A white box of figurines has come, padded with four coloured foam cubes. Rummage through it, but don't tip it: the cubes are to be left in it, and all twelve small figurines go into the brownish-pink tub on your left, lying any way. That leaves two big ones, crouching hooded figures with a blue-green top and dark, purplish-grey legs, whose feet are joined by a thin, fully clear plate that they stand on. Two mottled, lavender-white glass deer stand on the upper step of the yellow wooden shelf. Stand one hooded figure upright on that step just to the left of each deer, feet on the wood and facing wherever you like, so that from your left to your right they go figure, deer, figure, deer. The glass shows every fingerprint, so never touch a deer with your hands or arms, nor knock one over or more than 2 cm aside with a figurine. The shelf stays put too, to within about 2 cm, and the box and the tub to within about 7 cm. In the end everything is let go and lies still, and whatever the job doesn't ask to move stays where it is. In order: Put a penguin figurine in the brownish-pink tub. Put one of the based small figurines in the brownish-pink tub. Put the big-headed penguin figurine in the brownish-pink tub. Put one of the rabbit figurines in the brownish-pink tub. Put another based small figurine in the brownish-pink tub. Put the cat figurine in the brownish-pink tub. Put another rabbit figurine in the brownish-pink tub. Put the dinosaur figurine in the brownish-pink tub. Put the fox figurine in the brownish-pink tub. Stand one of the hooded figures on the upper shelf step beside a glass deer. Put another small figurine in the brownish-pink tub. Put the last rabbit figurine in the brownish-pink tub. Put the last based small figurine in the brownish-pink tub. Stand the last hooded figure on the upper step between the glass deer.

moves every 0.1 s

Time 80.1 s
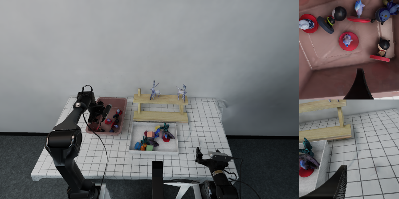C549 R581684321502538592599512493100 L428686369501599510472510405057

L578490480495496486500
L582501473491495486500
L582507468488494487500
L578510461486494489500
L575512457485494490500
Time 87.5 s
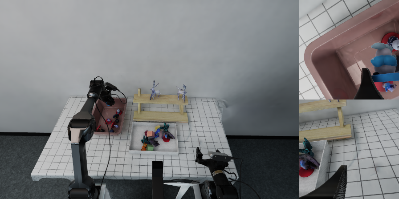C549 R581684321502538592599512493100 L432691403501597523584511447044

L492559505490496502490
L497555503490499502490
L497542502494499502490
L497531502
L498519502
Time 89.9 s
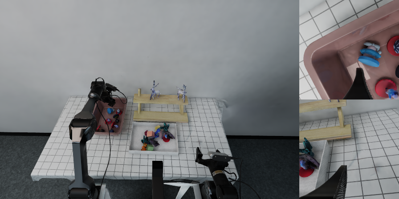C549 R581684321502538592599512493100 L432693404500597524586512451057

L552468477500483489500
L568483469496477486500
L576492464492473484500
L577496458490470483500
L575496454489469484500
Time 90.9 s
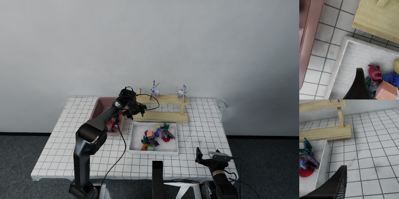C549 R581684321502538592599512493100 L487687370515599509593483532057

L542513451485475496500
L526518468489484499500
L516520481492491501500
L508514492496496501500
L504508497
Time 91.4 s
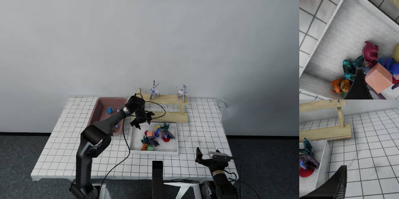C549 R581684321502538592599512493100 L495693360514599500586488550057

L502502498
L502500498
L502500498
L502500498
L502500498
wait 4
L502501499498497498490
L503502498496494497490
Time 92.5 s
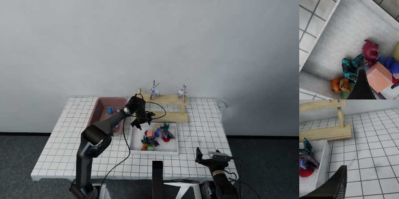C549 R581684321502538592599512493100 L497693359515599499585488552051

L505518497491491499495
L505534497487490502500
L505543496489493502500
L504543496493495502500
L504533498497498501500
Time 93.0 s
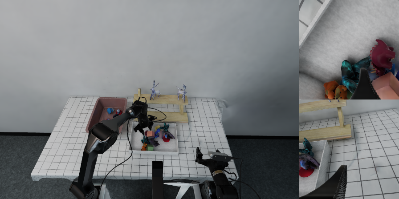C549 R581684321502538592599512493100 L499707357514598488580496560048

L503526501
L503520500
L503518499
L502512499
L501506500
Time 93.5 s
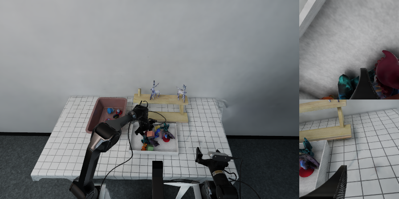C549 R581684321502538592599512493100 L500715357514598488579497562048

L500502500500500500460
L500500500500500500460
L500501500500500500467
L500500500500500500469
L500500500500500500469
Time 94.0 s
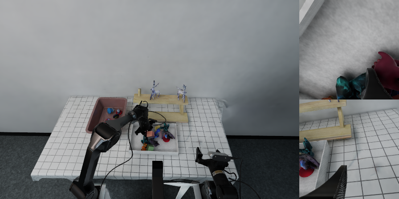C549 R581684321502538592599512493100 L500715357514598488579496562032

L500500500500500500469
L498493501
L496486503
L495477505
L493469507501500499490
L494459507503500497490
L493453507506500496490
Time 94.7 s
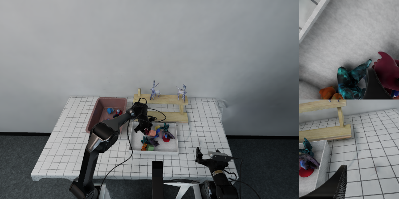C549 R581684321502538592599512493100 L499707358515598489579495562032

L495447505508501494490
L497444503510501493490
L498452501508501494490
L497463500506500495490
L496479499503500497490
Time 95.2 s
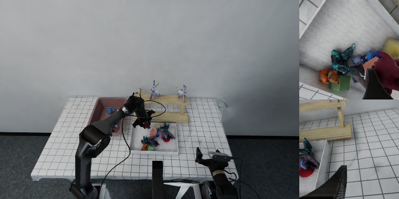C549 R581684321502538592599512493100 L499690360523597500578482560032

L496488499
L497493500
L497494500
L497494500
L497494500
L497495500
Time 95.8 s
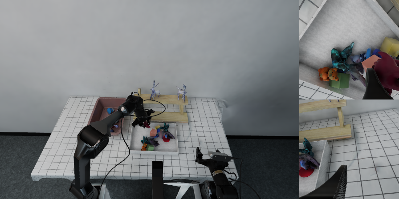C549 R581684321502538592599512493100 L499688360524597500577480560032

L498497500
hold
hold
hold
hold
L493500507501499501490
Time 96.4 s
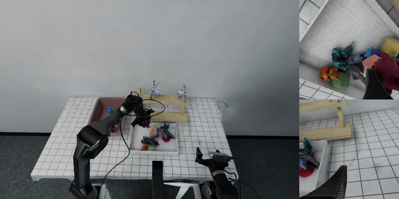C549 R581684321502538592599512493100 L498688360524597500577480560032

L486500514502497501490
L471500528503494502490
L458499539505492503490
L443499548506490505490
L434502550506490506490
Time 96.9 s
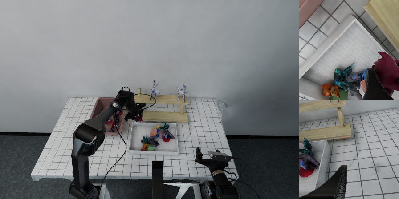C549 R581684321502538592599512493100 L484686372522597508571478567032

L427504547506489507490
L424504544506489507490
L422503539505489508490
L420502535505489508490
L418502529504489508490
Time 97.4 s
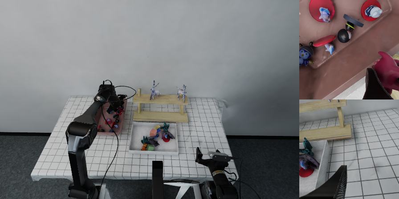C549 R581684321502538592599512493100 L452686388512598517560479577032

L417502525504489508490
L425511519502491508490
L435519514500492507490
L457537510497495505490
L475550509496498503490
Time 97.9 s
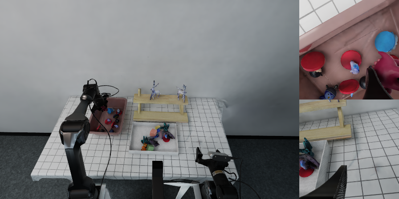C549 R581684321502538592599512493100 L425693392503599517551484584032

L490553509496500502490
L496552507496501502490
L498542505
L498533504
L498520504
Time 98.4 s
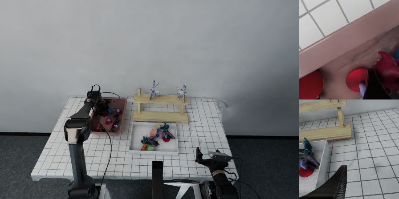C549 R581684321502538592599512493100 L424709393502599512551489585032

L498511504
L498507504501500501515
L498506503501500501515
L499505503500501501513
L499505502
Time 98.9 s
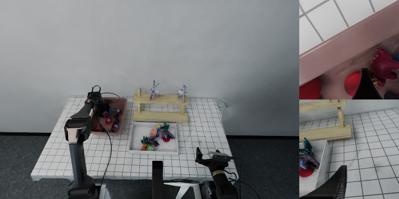C549 R581684321502538592599512493100 L424711394502599512551488585046

L499504501
hold
L500498502
L500498502
hold
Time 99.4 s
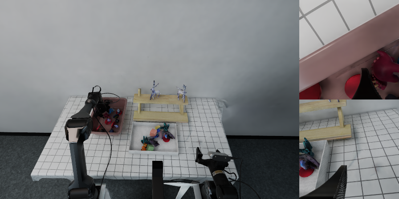C549 R581684321502538592599512493100 L423712394502599512552489585046

hold
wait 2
L500490499
L500479498
L500456498503500500500
L500437497506499501500
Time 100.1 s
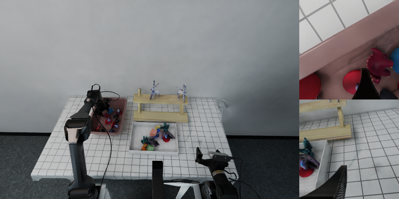C549 R581684321502538592599512493100 L423705395501599514552487584046

L511430494508503500500
L522433491508506500500
L548452482504515499500
L569467475501521498500
L582480465498526498500
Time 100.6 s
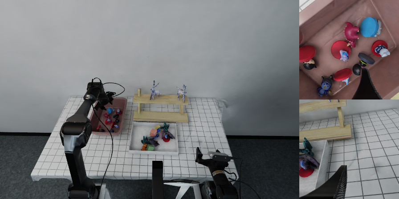C549 R581684321502538592599512493100 L438683391504597522565481573046

L585488458496528498500
L583491451496529498500
L579491447496529498500
L574491441496529498500
L570491437496530498500
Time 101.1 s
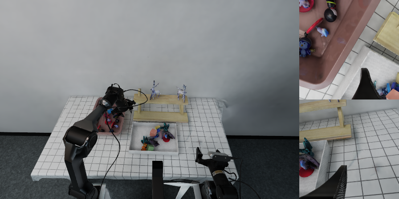C549 R581684321502538592599512493100 L471680372513598515589482541046

L564492430496530498500
L560492426496531498500
L549500429494528499500
L539509435493524500500
L524518454493516502500
